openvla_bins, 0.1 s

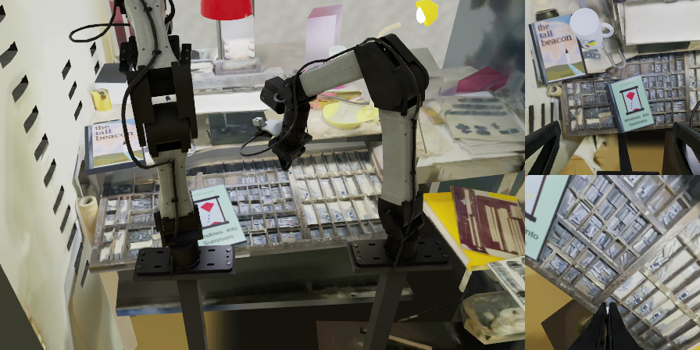R 59 -25 1187, -12 71 70, 64 -48 60, 4. L -222 -220 1010, -3 40 91, 100 -3 4, 98. Camera 756, 0 -79 -61

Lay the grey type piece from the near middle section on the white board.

128 109 126 132 131 138 0 128 128 128 128 128 128 255
